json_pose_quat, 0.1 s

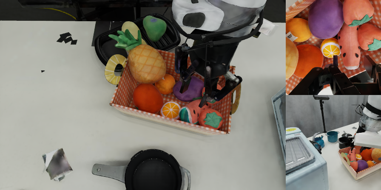R 580 216 121, 29 -12 -95, 72 68 13, 49. Camera 797 104 555, -45 0 -89, 1 100 0
{"arm": {"position": [0.580, 0.216, 0.121], "rotation": [0.158, 0.398, 0.904, 0.002], "gripper": 0.049}}

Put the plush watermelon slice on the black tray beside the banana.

{"arm": {"position": [0.594, 0.213, 0.081], "rotation": [0.156, 0.397, 0.905, 0.003]}}
